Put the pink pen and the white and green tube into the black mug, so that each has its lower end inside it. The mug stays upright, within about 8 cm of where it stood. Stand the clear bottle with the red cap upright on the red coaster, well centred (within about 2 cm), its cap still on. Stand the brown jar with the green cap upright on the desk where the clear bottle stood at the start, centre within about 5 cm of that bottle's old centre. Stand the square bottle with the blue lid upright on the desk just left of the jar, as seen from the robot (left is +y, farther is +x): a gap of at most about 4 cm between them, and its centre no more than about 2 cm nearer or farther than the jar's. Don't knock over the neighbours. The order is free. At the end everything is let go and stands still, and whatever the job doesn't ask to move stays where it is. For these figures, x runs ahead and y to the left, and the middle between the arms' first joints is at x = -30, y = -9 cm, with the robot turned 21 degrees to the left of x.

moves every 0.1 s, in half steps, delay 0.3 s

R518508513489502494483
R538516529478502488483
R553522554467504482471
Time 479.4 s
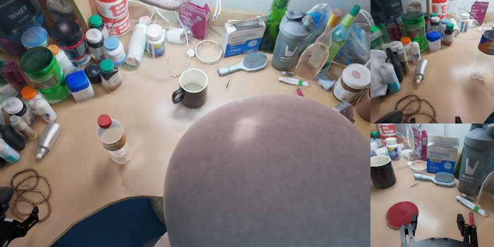C565 R583712358454531583587498549067e615684228 L401706289512556582599500486069e448671178

R562534572457508478480
R558536587458510476482
R548540594457510478491
R534532581466508484495
R526520572476506486500
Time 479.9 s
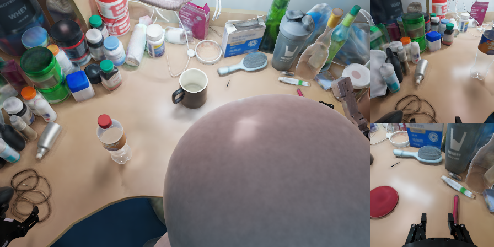C565 R596724372468567567591501542032e625685247 L401706289512556582599500486069e448671178

R511510541487504492500
R503494519
R499496504
hold
hold
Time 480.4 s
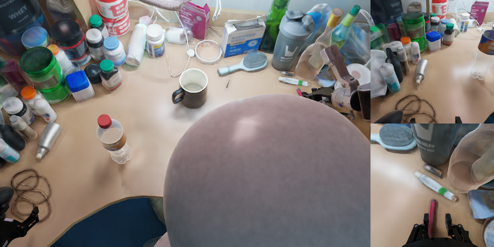C565 R601729383477579557592500538029e629684269 L401706289512556582599500486069e448671178

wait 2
R492518509494496499500
R483534517487492496500
R482536521491494496500
R486530522496496497500
R489530514
R492526511
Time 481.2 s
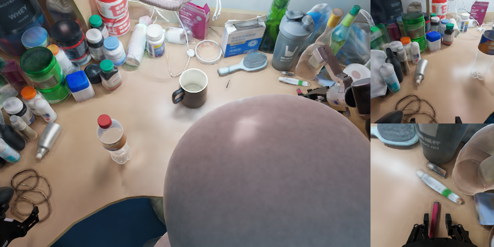C565 R598734385477583551591500542029e629684274 L401706289512556582599500486069e448671178

R495516505500500500470e505494505
R497514495498500500471e510490502
R502512490496500499483
R501510492496500499490
R498474489500500500490
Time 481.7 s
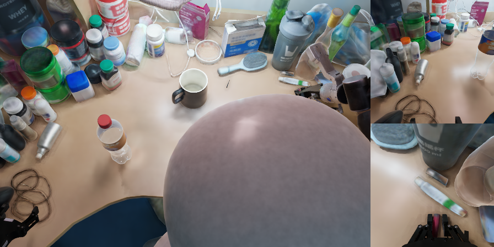C565 R597738389477583551591499542010e629683277 L401706289512556582599500486069e448671178

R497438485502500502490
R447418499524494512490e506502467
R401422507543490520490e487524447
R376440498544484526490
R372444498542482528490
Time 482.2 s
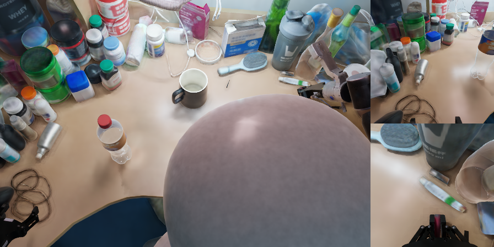C565 R590725389471575560590499544010e629684274 L401706289512556582599500486069e448671178

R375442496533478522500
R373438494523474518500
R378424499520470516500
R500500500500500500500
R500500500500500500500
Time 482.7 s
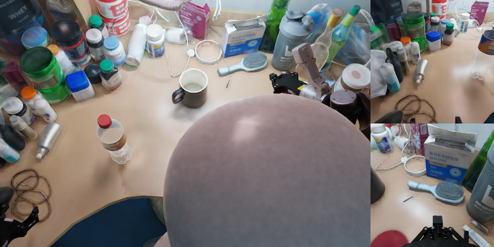C565 R558709388446546570579500561000e625689268 L401706289512556582599500486069e448671178

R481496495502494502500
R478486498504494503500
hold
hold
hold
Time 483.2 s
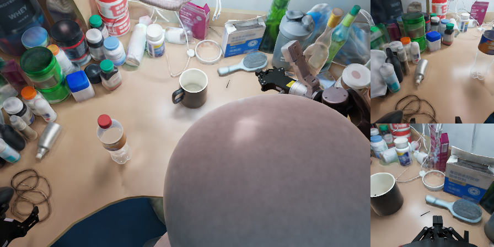C565 R555707388443544569577500563000e625689270 L401706289512556582599500486069e448671178

R523512496493504495514
R548524492486506489510
R577540487477512482523
R597556483470516476516
R598562483468518476519
R598566483467518478511
R577556487473516483506
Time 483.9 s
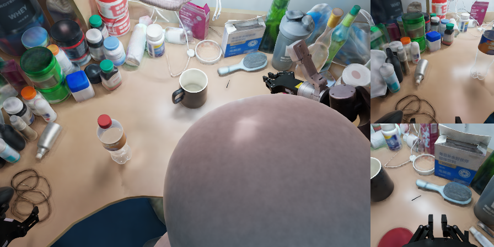C565 R569715386454561565582501557023e627686271 L401706289512556582599500486069e448671178

R558544494478514486500
R525522496489506494500
R506504501e508490503
Re508492501
R504502499
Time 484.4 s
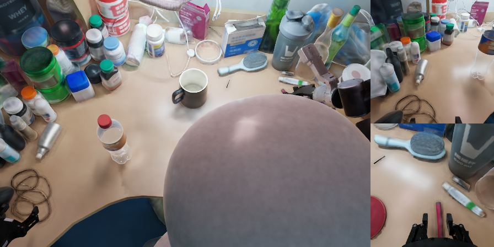C565 R586728383472580554589500546033e630683273 L401706289512556582599500486069e448671178

hold
hold
hold
hold
R494518513494498497500
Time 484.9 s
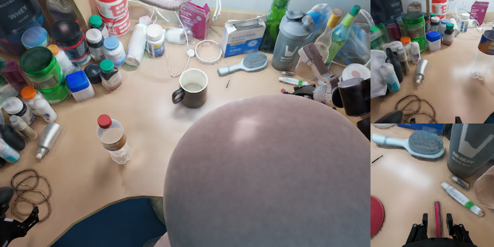C565 R586728383472580553589500546033e631682275 L401706289512556582599500486069e448671178

R487534528489494494500
R485534530491494494500
R489530528495496495500
R491528519e499490526
R492524513e501490516
R499516504500500498466
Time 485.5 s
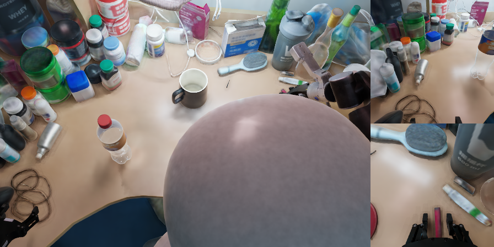C565 R584736387474584547587500549033e630681281 L401706289512556582599500486069e448671178

R500500500500500500500
R500500500500500500512
R500482502502500500525
R500484500500500500520
R500492500500500500505
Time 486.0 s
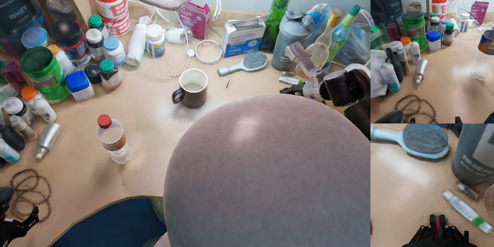C565 R584738389474584547587499550012e630680284 L401706289512556582599500486069e448671178

hold
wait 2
R500500500500500500495
R500502500500500500495
R500504500500502500488
R500506500500502502490
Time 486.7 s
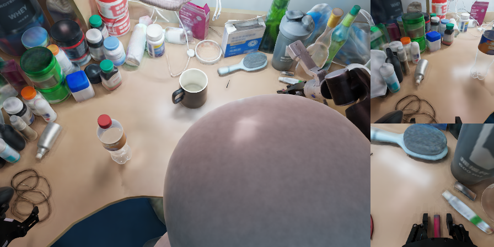C565 R584736389474584547587499549032e630680284 L401706289512556582599500486069e448671178

R496506499500500502474e506492503
R498504498500500500479e508490503
R504502499500500498490
R500502500500500500491
R498502498498500500491
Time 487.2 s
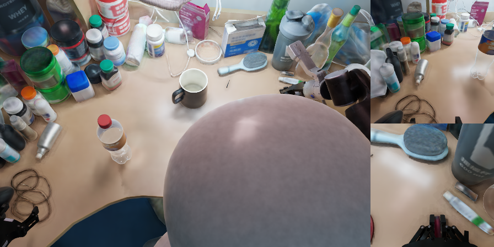C565 R584737389474584548587500549009e630679284 L401706289512556582599500486069e448671178

R500502500498500500491
hold
hold
hold
hold
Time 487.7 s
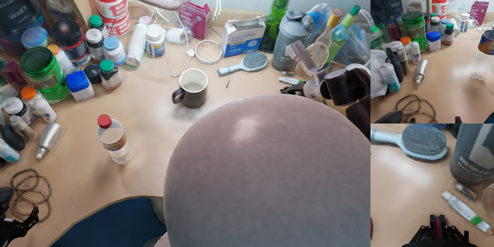C565 R584737389474584548587500549009e631679284 L401706289512556582599500486069e448671178

R497464495504500501491
R491430492506500503491
R443416502526498515491
R395422510544496524491
R371428495541484530491e487528459
R376422490538476527491e497508481
R386412490533470522491
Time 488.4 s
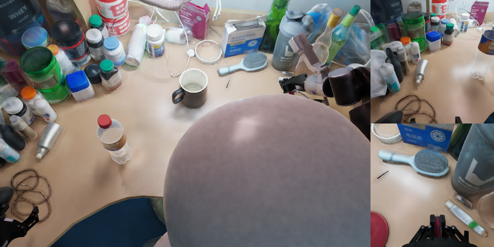C565 R569719390462568563586500551009e630681281 L401706289512556582599500486069e448671178

R387408486527464521491
R408410492523466518491
R426420495518472515491
R462456499509486508491
R489482504504496503491
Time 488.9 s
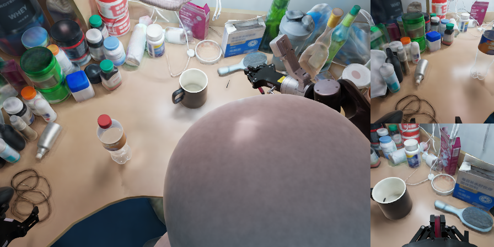C565 R543700387435542563570501572009e629683279 L401706289512556582599500486069e448671178

R500496502
R500496502
R500496500
R500496500
R460490507510508510491
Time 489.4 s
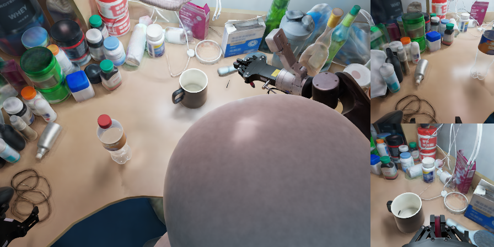C565 R537694388430536562566499575009e623687282 L401706289512556582599500486069e448671178

R418484514517516517491
R370486509522520526491
R351480514529526532491
R356504509527522529491
R371524506524520525491
R429558498510512514491
R474580487
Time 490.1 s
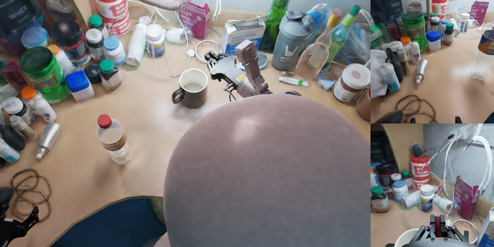C565 R510691392440507580580498560009e607697281 L401706289512556582599500486069e448671178

R507580493
R504574489e490506478
R501544492e489506484
R501524496
R500506500500500500521
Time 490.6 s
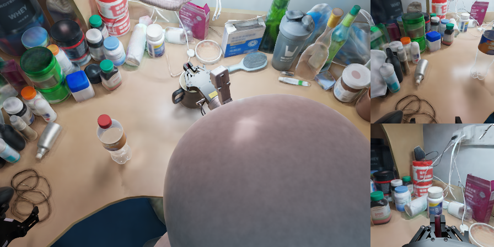C565 R502708391444500583583500556009e594703278 L401706289512556582599500486069e448671178

R500504500500500500521
R500502500500500500517
R500502500500500500505
hold
hold
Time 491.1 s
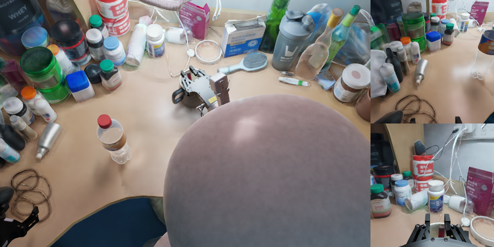C565 R503710391444500583583500556028e593703277 L401706289512556582599500486069e448671178

hold
R508470501500502500500 L523482520509510497500
R514438502498504498500 L546466539519522497500
R567452512493520495491 L570448561530534493494
R615486518487536494490 L586438576534540490494
R635516518483542493485 L591434581535542486494e436508537
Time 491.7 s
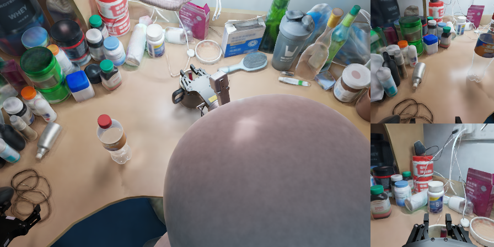C565 R506703392447502585585500553028e594703275 L408701294522548585597500475069e445672181

R633522518481542493490 L593434582535542484500e427502546
R634530514477540494490e491506462 L594442580532542481500
R630530509476538496494e482506466 L595438580532542479500
R632536501472538497500 L577448569526534482500
R630538499470536499500 L561458556519526483500e448504562
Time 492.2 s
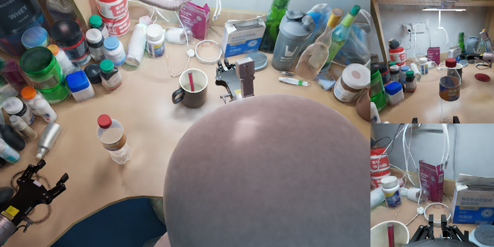C565 R536706396478519596597500522010e596703269 L429686312555518582583499444062e434676190

R631538495469534501500 L533478530510514492500e461486528
R630542491467532502500 L508498510
R628544488465530504494
R626542488466530506494
R603532492472526507500 Le485478493
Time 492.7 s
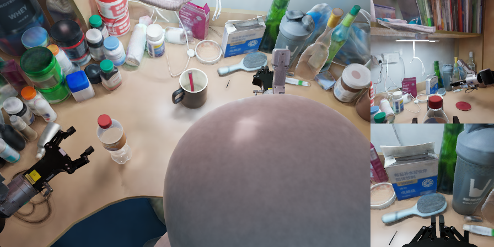C565 R574719395511549586599499488003e591705266 L442677323571500571571500429062e423677202

R581526492479520506500 Le481474491
R541510499489510504500e505498517 L502506498
R514502500e511498506
R504496503
hold
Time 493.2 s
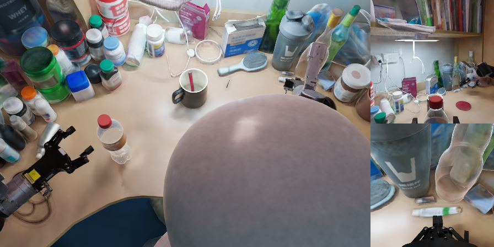C565 R593727392521566572596500471000e588705269 L442678323571500571571500429062e421675202

hold
hold
hold
hold
hold
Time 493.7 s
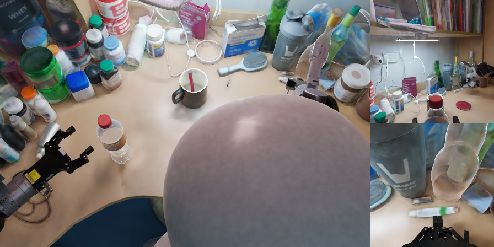C565 R594726393521566572596500472000e590705271 L442678323570500571571500430062e421675202

hold
R504510523500494500500
R510518546500488500500
R516524548500490498500
R514526537500492498500
R507526518
R505522505e520494502
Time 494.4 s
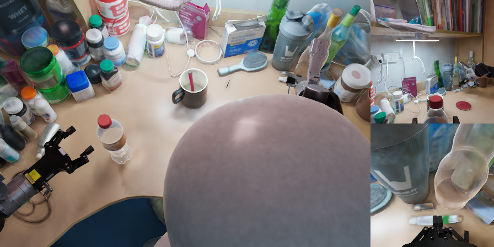C565 R595730400516566574598500478000e594703274 L442677324570500571571500430062e421675202

R498522498e515496495
R501524492
R500520486
R499514484
R493510470
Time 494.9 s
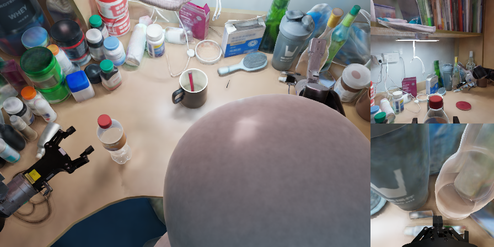C565 R596735402516565574598500479000e599702274 L442677324571500571571500429062e421675202

R489508459500498502500
R488508455500496502500
R490508455
R493486472498496500514
R496466489498498500505
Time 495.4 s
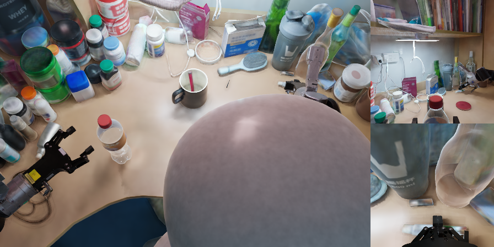C565 R594736394514565574598500481000e600702270 L442677324571500571571500429062e421675202

R477448514498478502508
R452444532493454503505
R450446542492442497519e610436576
R448454544493438495515e620410590
R468468529486438489517
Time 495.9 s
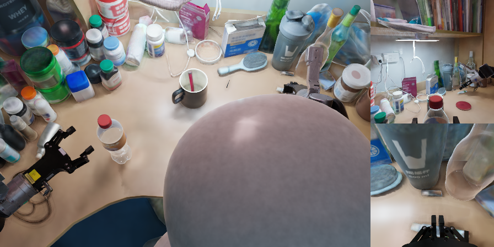C565 R587728394499569573600502499009e607697272 L442677324571500571571500429062e421675202

R485476518482440487510
R501484504480442484510
R513490496479444480505
R524494488478446474505
R526496482479446472500
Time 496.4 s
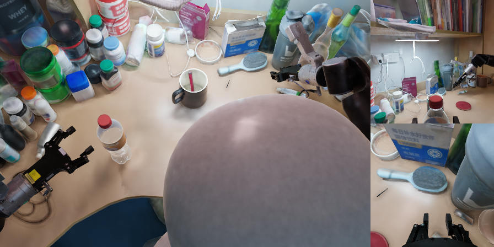C565 R576723397464581546580502559033e629673294 L442677323571500571571500429062e421675202

R529498477481448470500
R527502472481448468500
R523502476486456473500
R514502480492466478500
R506502489496482487500
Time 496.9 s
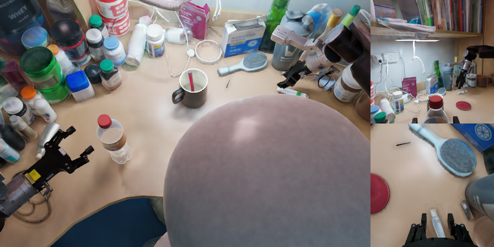C565 R583725389473595514546500589037e631656307 L442677323571500571571500429062e421675202

R496500499498494498500
hold
Re502492502
Re502492500
hold
